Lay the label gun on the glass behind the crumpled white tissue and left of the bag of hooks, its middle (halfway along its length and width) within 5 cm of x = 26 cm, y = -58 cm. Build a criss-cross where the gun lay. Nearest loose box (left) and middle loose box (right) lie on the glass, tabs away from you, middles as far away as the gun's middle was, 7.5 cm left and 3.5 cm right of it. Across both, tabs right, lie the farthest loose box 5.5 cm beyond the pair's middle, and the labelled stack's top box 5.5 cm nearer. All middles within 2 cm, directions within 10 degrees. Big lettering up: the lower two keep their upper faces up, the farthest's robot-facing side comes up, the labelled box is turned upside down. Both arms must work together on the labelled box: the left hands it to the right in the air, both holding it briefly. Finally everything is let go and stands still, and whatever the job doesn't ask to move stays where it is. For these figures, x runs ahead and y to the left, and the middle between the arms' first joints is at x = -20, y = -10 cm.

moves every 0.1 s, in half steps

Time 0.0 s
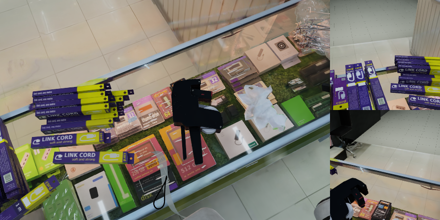C566 R593628330440558555567499574062e639625256 L427627249485557581598498519062e446619147

R481510493496506498477 L507510512496512503480
R462518486492510494477 L516518523492522507480
R451526481489512490485 L520522532491530509487
R448528480489514490500 L522524537491534509500
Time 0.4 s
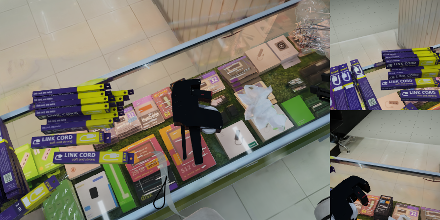C566 R585632328446563556573502568040e640623254 L430632253496561579600503502043e440618150

R444530478490514489500 L521524539489534510500
R444530478490514489500 L523522540489534510500
R444530478490514489500 L523522540490534511500
R445532476488514488500 L521522539490534511500
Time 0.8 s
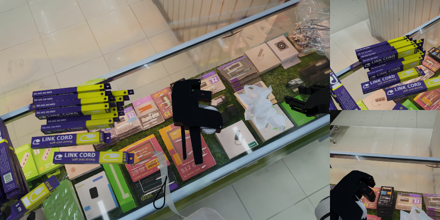C566 R573638323457571556581503558040e640614253 L435638260511568573597509477042e431612157

R449522482488514488500 L522522537490534511500
R453512487488512488500 L521522539490534511500
R449506491488512488500 L521522539490534511500
R444504491488512488500 L523520540490534511500
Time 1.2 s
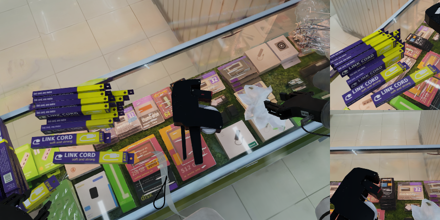C566 R563639321468578554588503547040e635595259 L440644267523574563587512453042e424605167

R438512486489512486500 L523520540490534511500
R435520483487512485500 L521518539490534511500
R458518487492504489500 L511504528496520509500
R461524484494504490500 L511500528498520510500
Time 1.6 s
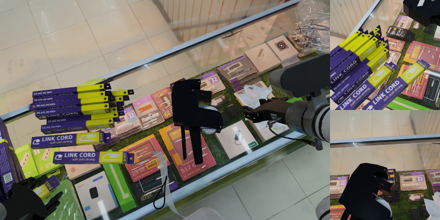C566 R553642319476583551591501541040e624578269 L443648273529579554577514438042e420596177

R452534480491512491500 L518516528492526507500
R457532479494506490500 L515506529497522507500
R463536476493504492500 L518502533498524508500
R463544471491510491500 L519516531494528508500
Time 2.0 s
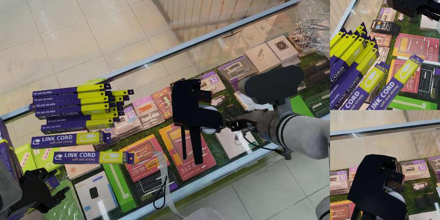C566 R544649314485587547595500531040e608567277 L445653278533584542564513424042e416595191

R470540475493506492500 L519508529495524506500
R468536478493506492500 L524510534495526506500
R462536478491512491500 L525520536492532507500
R456532477489510490500 L532522540489536508500
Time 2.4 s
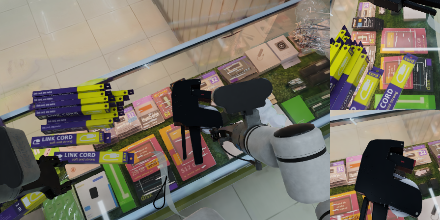C566 R537656310492590543597497525040e593562282 L448656283535588532549512414042e413598206

R457526479489510490500 L534522540489536508500
R461522484491510491500 L532524540490536506500
R467520485493508492500 L529524536490534506500
R485512490495506496500 L520514523494520504500
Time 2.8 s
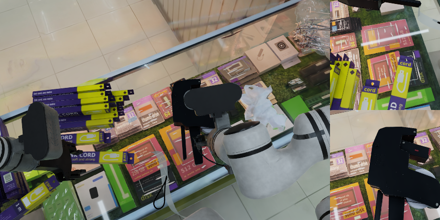C566 R529660306499593537598493519040e576560284 L452662290535592516526507404042e417602227

R486510493497506496500 L519510520494516504500
R481510493497506496500 L513516519493518506500
R484510492496504498500 L516512517496516503500
R489508495496504498500 L514510513496512503500
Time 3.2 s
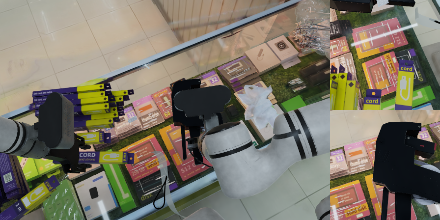C566 R526662305502594535599492515040e570561284 L455664294534594509514505401042e422602237

R489506495496504498500 L508512511494512504500
R491506496 L510510511495512502500
R495506497497504496500 L509508509496508503500
R496504498 L507506508496508503500
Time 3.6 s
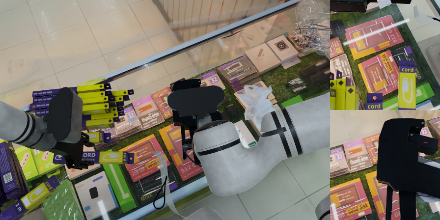C566 R524663304504594533599491513040e567561285 L457666296532595504507502400042e426603243

L507508508496508503500
L508508511496508503500
L507506508497508501500
L505504504
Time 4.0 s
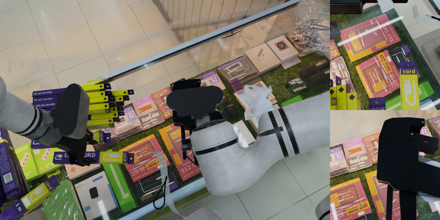C566 R524663304504594533599491513040e566562285 L458667297531595501501501400042e430602247

hold
hold
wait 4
R501516507 L503518499
R499534515502498501500 L507536499
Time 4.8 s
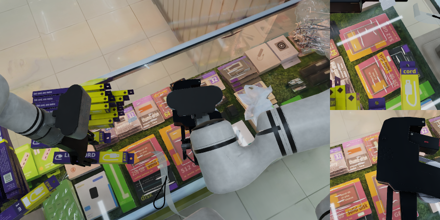C566 R524664305504594533599491513040e566562285 L458668298531595500501500400042e430603248

R499542517 L509544500
R499540515 L509542500
R500536513 L509538500
R498534513 L509534500
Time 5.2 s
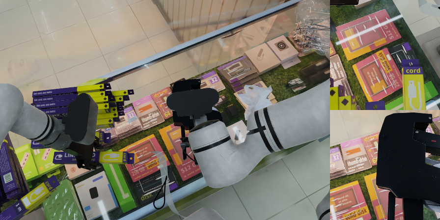C566 R523673308504594534599491513040e563564288 L460677297531595500501500400042e428609247

R499532511 L509530500
R500530509500498500500 L509526500
R501526507 L507516499
R501522507 L503506499
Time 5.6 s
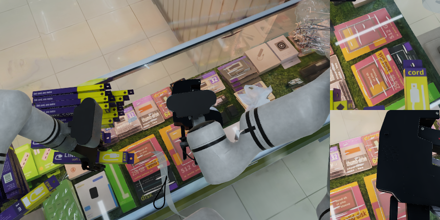C566 R523678311504594534599491514040e560566290 L461681297531595500501500400042e428611247

R500514504500498500460 L502502501500498500460
R500506500500498500460 L502500501500498500460
R501500498500500500473 L500500500500500500471
R501500498498500499473 L500500500500500500472
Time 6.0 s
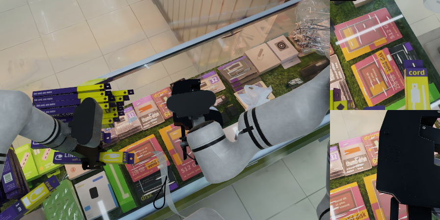C566 R524679311504594534599491514028e560567290 L461682297531595500501500400030e428611247

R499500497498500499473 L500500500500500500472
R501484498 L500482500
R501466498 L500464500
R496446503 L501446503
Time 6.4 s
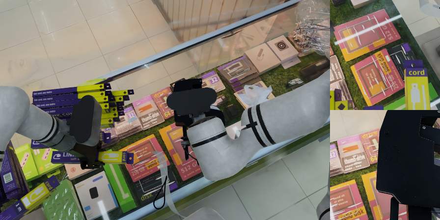C566 R524675310505594532598490515028e562566290 L461677297531595499501499400030e429609247

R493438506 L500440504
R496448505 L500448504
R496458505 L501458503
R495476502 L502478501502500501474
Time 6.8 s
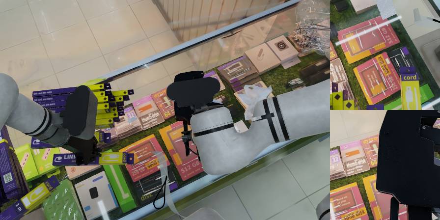C566 R524667310505594532598490514028e566563288 L461669297531595500501499400007e430604248

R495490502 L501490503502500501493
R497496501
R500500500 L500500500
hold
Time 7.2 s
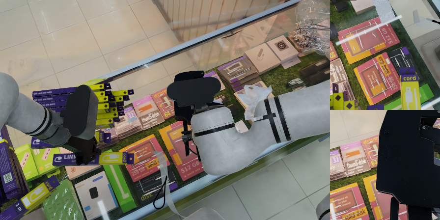C566 R524667310505594532599490514028e566563287 L461668297530595500501499400000e430604248

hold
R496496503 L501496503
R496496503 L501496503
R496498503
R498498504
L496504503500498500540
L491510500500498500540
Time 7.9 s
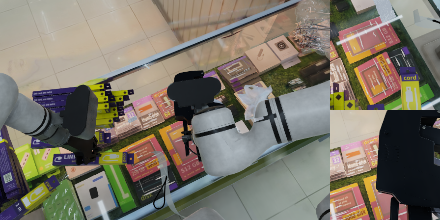C566 R524667310504594533599491514028e567563287 L461668297530595500501500400009e430604248

L488514501501498498533
L489514499501498498513
L489512499
L489512499500498500500
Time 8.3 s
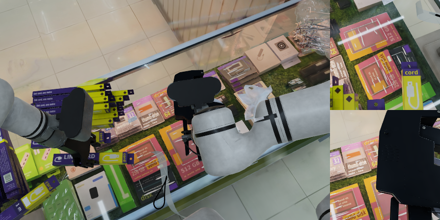C566 R524666310504594533599491514028e567563287 L459671297531595501503500400042e429606247

L500522500
L509534500
L512538499
L512536499
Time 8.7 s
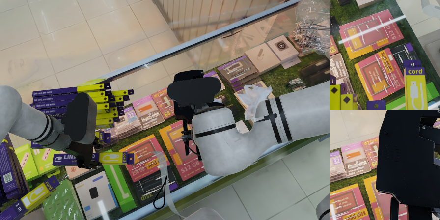C566 R524666311504594533599491514028e567563287 L459676298531595502504500400042e428609246

L512532499
L510530498
L506518496
L502508496
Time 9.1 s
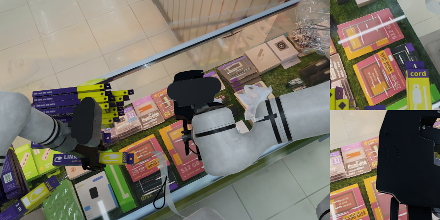C566 R524666311504594533599491514028e567563287 L461681298531595502504500400042e427612246

L501504498500500500460
L501504498500500500460
L501502498500500500472
L500502500500500500477
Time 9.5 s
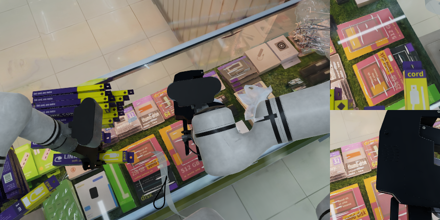C566 R524666311504594533599491514028e567563287 L461681297531595502504500400024e427612246

L498502499500500500477
L498502499500500500477
L498484499
L498464499
L501448503
L499442502
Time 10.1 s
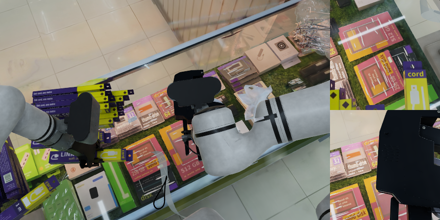C566 R524666311504594533599491514028e567563287 L461674297531595501504500400024e428608247

L500450500
L500460500
L500480500
L500492500
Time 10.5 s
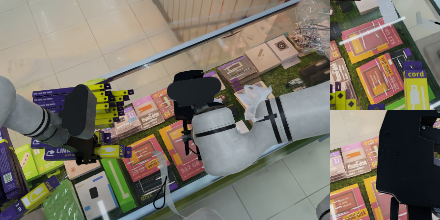C566 R524666311504594533599491514028e567563288 L461668297531595502504500400024e429605247

hold
hold
R515498514498498499490 L510498507500488500490
R530494530498494499490 L521496512500474500490
R544492543500496500490 L529496518500468500490
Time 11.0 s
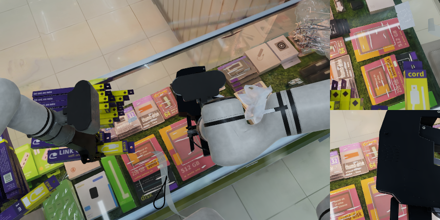C566 R528666314504594533598490518028e572563289 L464667299530595505518500402024e429605247

R548492547500496500490 L529496518500466500490
R549492550499494502490 L531496519503466499490
R548492549501494503490 L529496518502466501490
R548492547501496503490 L526496519502466501490
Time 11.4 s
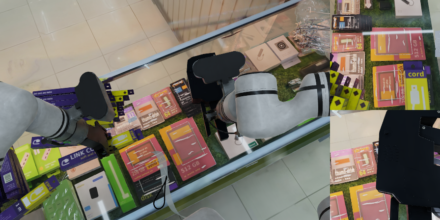C566 R538664324502594533596490524028e584565290 L470666303528595513544499410024e429604246

R548492547499494502490 L530496521502466501490
R548494547499494502490 L531496519502466501490
R549494550501496503490 L531498519501466503490
R547496551501496503490 L532500517499466502490
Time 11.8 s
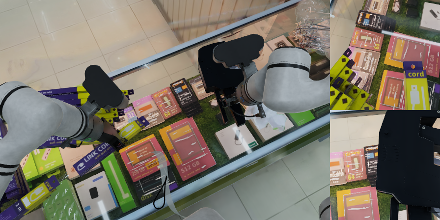C566 R548663334500594533595490531028e595567289 L476665307523595521568500426024e430603248

R547496551501496503490 L532500517500466500490
R547498551501496503490 L532502517502466501490
R547500551501496503490 L533504515501468503490
R547502551501494503490 L534506516499468502490
